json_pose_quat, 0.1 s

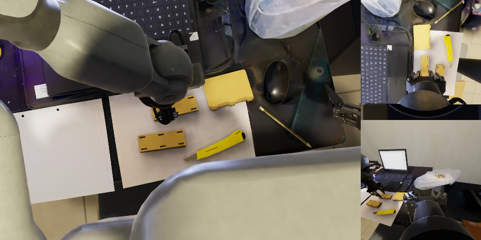R 294 -328 191, 78 24 -59, 27 -96 -3, 89. L 306 26 25, 0 0 -100, -99 -14 0, 35. Camera 103 13 1071, 16 -2 -99, -11 -99 0
{"right": {"position": [0.294, -0.328, 0.191], "rotation": [0.075, -0.883, -0.114, -0.449], "gripper": 0.089}, "left": {"position": [0.306, 0.026, 0.025], "rotation": [0.000, 0.756, -0.655, 0.001], "gripper": 0.035}}

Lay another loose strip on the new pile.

{"left": {"position": [0.303, 0.027, 0.035], "rotation": [0.000, 0.755, -0.655, 0.001], "gripper": 0.025}}
